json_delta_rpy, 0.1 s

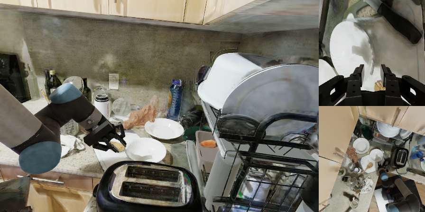R 528 117 103, 58 -4 -81, -81 6 -58, 29. Camera 352 -403 519, 51 77 -39, 85 -51 10

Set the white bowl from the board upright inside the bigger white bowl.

{"arm": {"position": {"x": -0.3, "y": 0.3, "z": -0.1}}}
